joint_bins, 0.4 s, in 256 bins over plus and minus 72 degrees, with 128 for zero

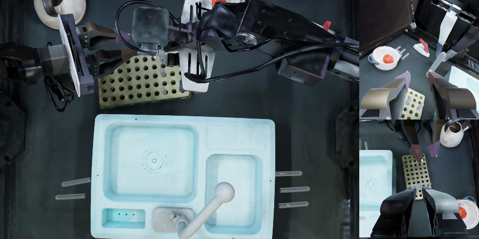R joints -21 8 -9 11 59 -21, 142 26 258, 2 53 -85, 100 -4 0, 9. L joints 33 -22 51 68 -18 98, 160 97 243, 24 -90 -36, -86 -37 35, 25. Camera 3 1 875, 4 0 -100, 1 -100 0

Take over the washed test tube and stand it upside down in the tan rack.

127 133 123 125 135 129 0 115 114 134 90 168 91 107
